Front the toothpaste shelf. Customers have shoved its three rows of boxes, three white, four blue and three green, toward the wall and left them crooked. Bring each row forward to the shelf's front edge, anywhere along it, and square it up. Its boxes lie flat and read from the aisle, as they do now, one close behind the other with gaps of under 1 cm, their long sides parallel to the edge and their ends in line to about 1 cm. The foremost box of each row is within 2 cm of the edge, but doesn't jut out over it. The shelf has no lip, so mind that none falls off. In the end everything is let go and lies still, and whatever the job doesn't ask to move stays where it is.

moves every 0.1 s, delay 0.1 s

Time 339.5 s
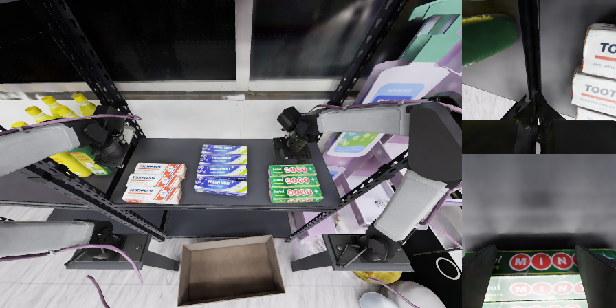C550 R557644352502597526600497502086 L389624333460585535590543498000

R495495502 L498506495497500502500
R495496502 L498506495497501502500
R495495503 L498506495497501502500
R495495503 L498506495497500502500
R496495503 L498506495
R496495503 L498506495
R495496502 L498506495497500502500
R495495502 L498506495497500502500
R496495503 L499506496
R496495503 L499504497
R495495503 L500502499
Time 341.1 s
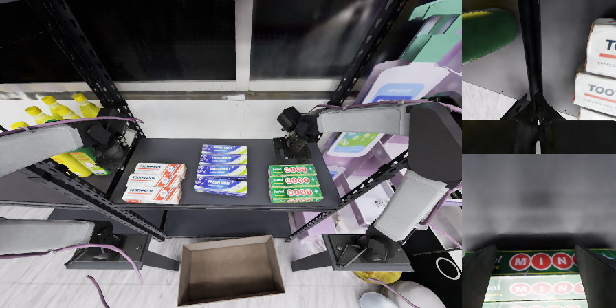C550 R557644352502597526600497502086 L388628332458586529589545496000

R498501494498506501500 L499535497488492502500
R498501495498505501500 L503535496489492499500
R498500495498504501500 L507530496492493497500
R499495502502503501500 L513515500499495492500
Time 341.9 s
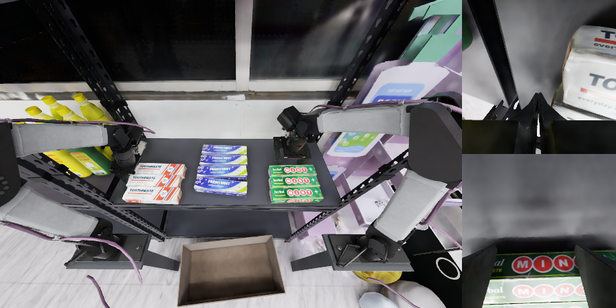C550 R557642353503596530600498499086 L391641330462592513592539496000

R487431502520502502500 L528497499503500482500
R474434481515501503500 L525499499502500484500
R464442468511501503500 L522499499501499486500
R463460467507501504460 L514499499501499491500
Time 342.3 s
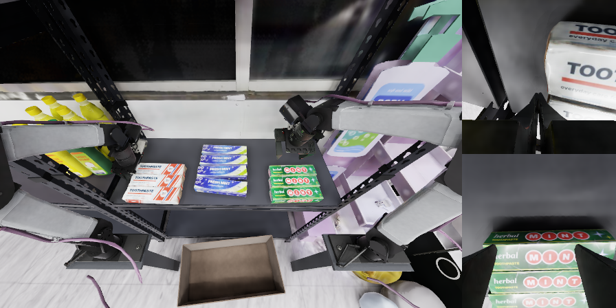C550 R551625347501592540600499501086 L395640330470594515595531496000

R467473473506503504460 L508498500502498495500
R474480477505504504460 L502492501503500499500
R475480477504503504460 L497486502505501502500
R478492474502503502461 L501471501510503501500
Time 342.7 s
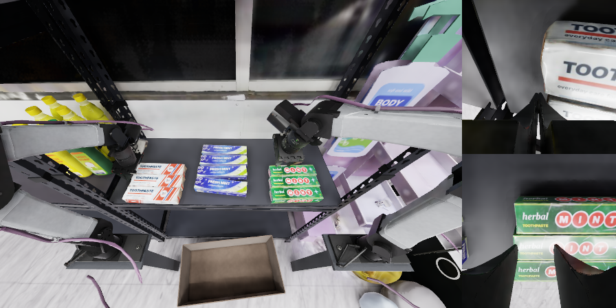C550 R542623336500592539600499503019 L395640330470594516595530496000

R481504473501503500481 L504458501515505500500
R481506473501502500500 L522453496517504496500
R484508471 L538454491516502493500
R486509476 L550469476512500489540
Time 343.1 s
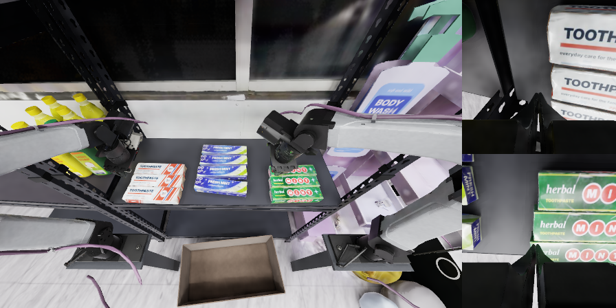C550 R534624326497592538600501504000 L400628327472592529595531494000

R488510481501503499500 L555478468510496487540
R492511484501503498500 L553488458511494483540
R492512484501502498500 L549498450510492481540
R495509488 L532507452508491481540
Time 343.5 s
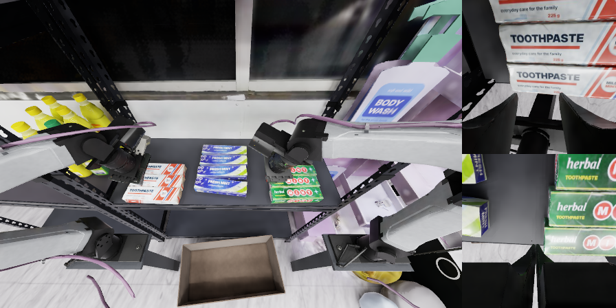C550 R530627320497593537600501504000 L417623314486591539598519491065

R497507493 L519512459507489481522
R499504497 L508511474504490486506
R499503497 L504506485502492491500
R499500499502500500500 L505500495501495494500
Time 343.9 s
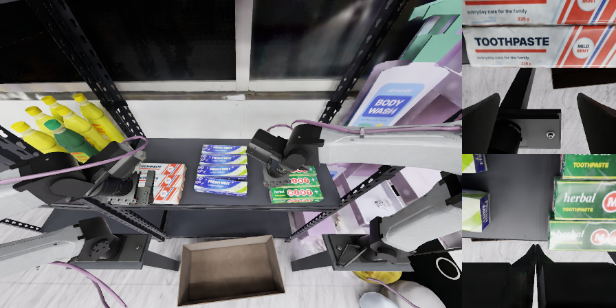C550 R530628318498593537600501503000 L422626304497589545600505498086

R499496501 L505498498500497497500
R500496501 L504498499
R500497501 L503498499
R500497501 L503497500
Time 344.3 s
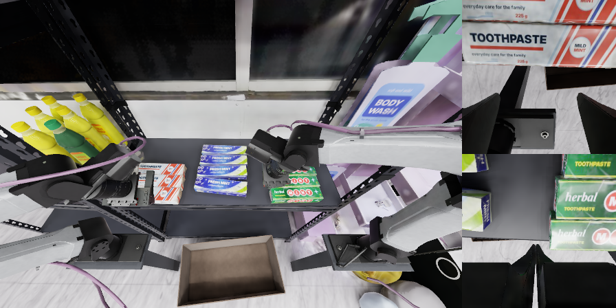C550 R529628318498593537600502503000 L422626303497590544600503500086

R500497501 L503497500
R500496501 L503497500
R500496501 L503497500
R500497501 L503497500
R500497501 L503497500
R500497501 L502497500
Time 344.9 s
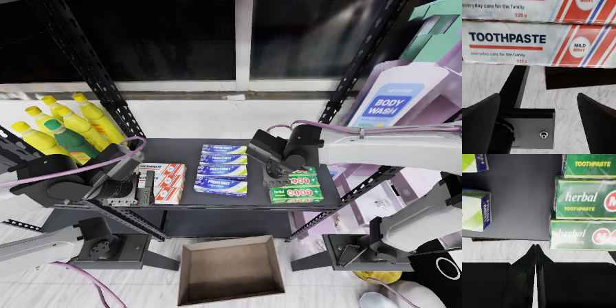C550 R529628318498593537600502503000 L423626303497590544600503500086

R500497501 L502497500
R500497501 L501497501
R500497501 L501497501
R500497501 L501497501
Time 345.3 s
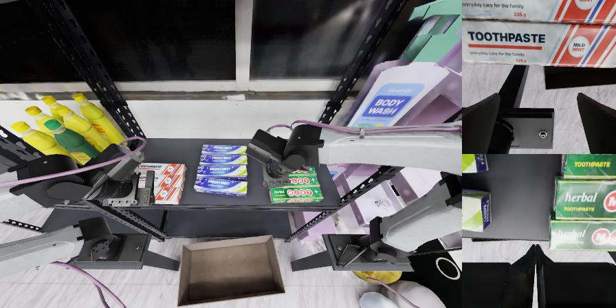C550 R530628318498593537600501503000 L423626303497590544600503501086

R499497500 L501497501
R499497500 L501497501
R499497500 L501497501
R499497500 L501497501
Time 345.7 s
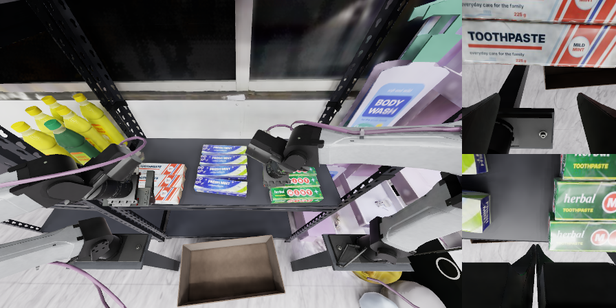C550 R530628318498593538600501503000 L423626303497590544600503501086

R499497500 L501497501
R499507500499500499500 L501506500
R499517500498500496500 L500515500
R499530498495500493500 L500528499500501499500
R498541497493501492500 L497540495497501500500
R501538499495501491500 L494541494495501502500
R505532500497502491500 L494538495494501503500
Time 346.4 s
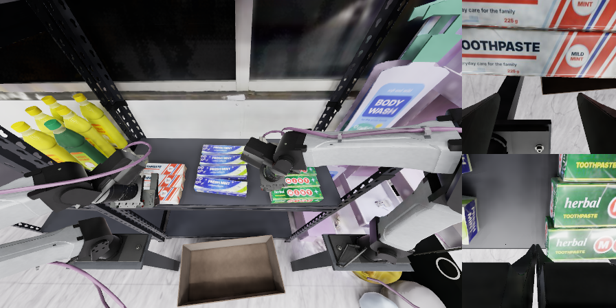C550 R530638318507594533600491503000 L424634305500589546600500501086

R511521500499502490500 L495527501496501503500
R516514500500502489500 L495519505496501503500
R515508500500501491500 L498507512499502501500
R512506501501501493500 L501499519502501500500
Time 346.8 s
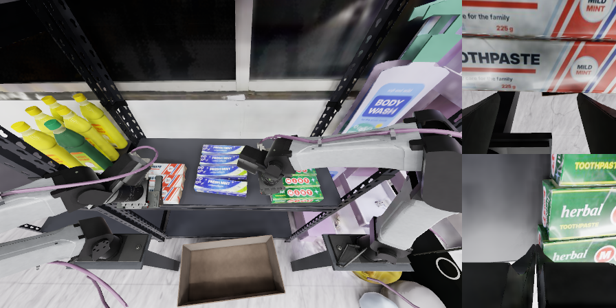C550 R534642318516593533598483502000 L425639307500590544600500500086

R505506500500501497500 L500497518503500501500
R500506498498501500500 L499496516504500501500
R493498498499501505500 L496499505504500501500
R487489499500500509500 L493503495503499502500
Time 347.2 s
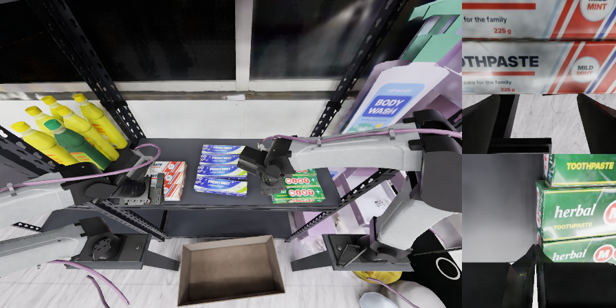C550 R534642318516593533598482502000 L425639309500590543600500500086

R490474501502500512500 L495491493504499501500
R493459503504499515500 L497482492503499501500
R509452512508499512500 L502471498502499501500
R526455520511500507500 L508461508503499500500
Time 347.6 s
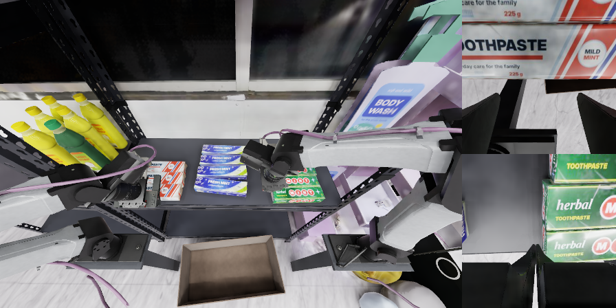C550 R532631319504592538600494503000 L423634306498590543600503500086

R542464529513501502540 L522463525506499500500
R552471536514502499540 L533469537508499499500
R553473538515501498540 L543479547510499500500
R552472537515501497540 L548483551511498500500
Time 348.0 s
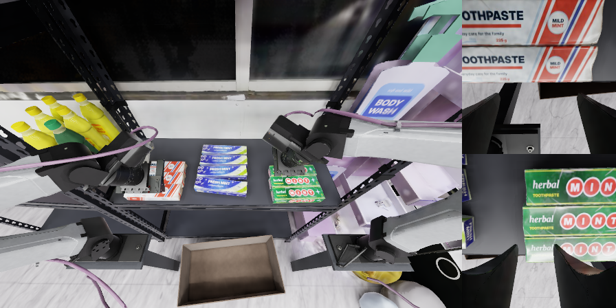C550 R544618330500586552600500499045 L433623317499587550600501500086

R546476530513500496540 L551487555513498501500
R540480525511499496523 L552490557513498501500
R528490515507499496506 L551495557513499502500
R520497508503499496500 L550498557513500503500
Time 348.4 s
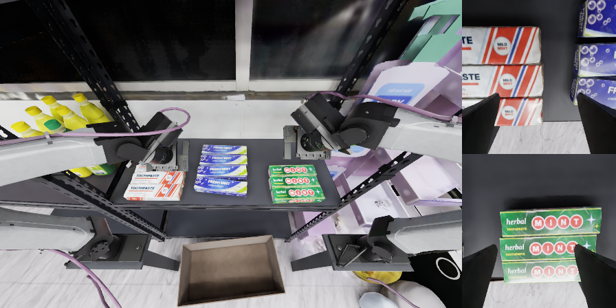C550 R555608339501578563600500498086 L452619337500579561600500500086

R508503503500499497500 L550501556513500503500
R502505502499499499500 L549502555513500504500
R501505502 L548505553513500504500
R501505502 L547508552513500504500
